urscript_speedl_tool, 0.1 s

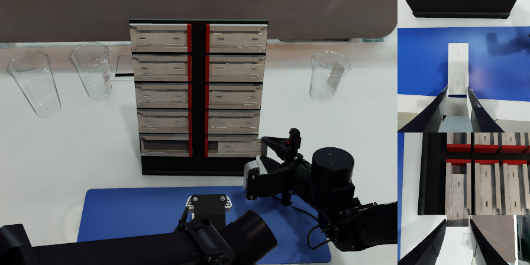R 132 628 482, -48 29 83, 0 -94 33, 41. L 7 680 293, -8 85 52, 100 6 5, 38. Camera 708, 0 77 64, 100 1 0

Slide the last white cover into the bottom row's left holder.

speedl(in_tool([-0.050, 0.001, -0.026, -0.03, -0.02, 0.00]), a=5) # right
rq_move(105) # right
speedl(in_tool([0.048, -0.113, -0.033, -0.04, 0.34, 0.67]), a=5) # left
rq_move(176) # left
